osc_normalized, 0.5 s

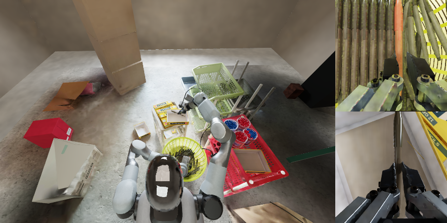R 701 -100 609, 18 52 -83, 94 -33 0, 9. L 326 -179 327, 40 -27 -88, -39 -91 10, 12. Camera -51 -17 1556, 63 2 -77, 0 -100 -2

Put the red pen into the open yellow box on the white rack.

[-0.001, -0.001, -0.049, -0.002, -0.003, -0.001, 1.00, 0.000, 0.002, -0.033, 0.000, 0.000, 0.000, 0.74]
